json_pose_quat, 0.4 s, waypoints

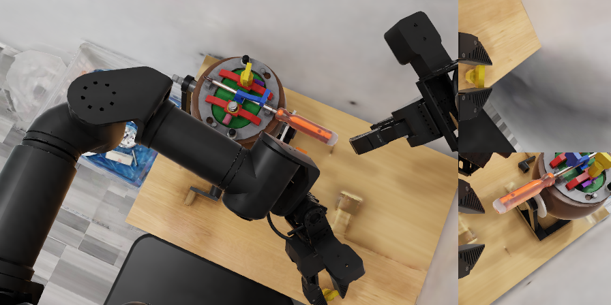R 467 -142 237, -7 24 -97, 82 -55 -19, 43. L 208 -224 58, -40 -58 -71, -83 56 1, 31. Camera 211 -4 884, 21 9 -97, 42 -91 0
{"right": {"position": [0.467, -0.142, 0.237], "rotation": [0.123, -0.879, -0.461, -0.025], "gripper": 0.043}, "left": {"position": [0.208, -0.224, 0.058], "rotation": [0.337, 0.434, -0.817, 0.176], "gripper": 0.031}}

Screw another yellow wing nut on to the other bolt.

{"right": {"position": [0.467, -0.141, 0.237], "gripper": 0.044}, "left": {"position": [0.279, -0.136, 0.154], "rotation": [0.338, 0.446, -0.808, 0.186], "gripper": 0.000}}
